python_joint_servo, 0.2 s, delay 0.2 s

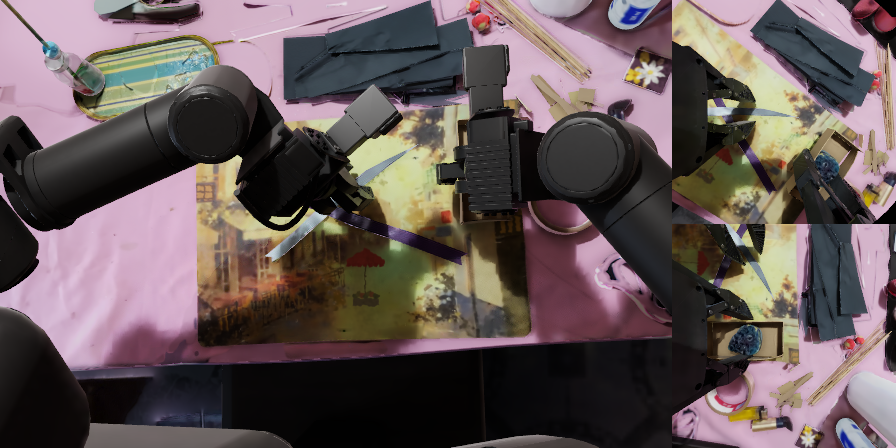R joints -7 -54 31 -111 -110 52 -62, 309 -263 34, 15 1 -99, 4 -100 0, 68. L joints -44 10 -74 -86 97 69 59, 301 -84 26, 13 -16 -98, -77 -64 1, 39. Camera 151 -204 847, 11 17 -98, 1 -99 -17
right.servo_j([-0.119, -0.945, 0.533, -1.931, -1.919, 0.916, -1.087])
right.gripper.move(0.068)
left.servo_j([-0.766, 0.170, -1.290, -1.493, 1.690, 1.209, 1.025])
left.gripper.move(0.039)

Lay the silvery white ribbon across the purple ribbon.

right.gripper.move(0.057)
left.servo_j([-0.801, 0.175, -1.358, -1.477, 1.688, 1.154, 0.976])
left.gripper.move(0.037)
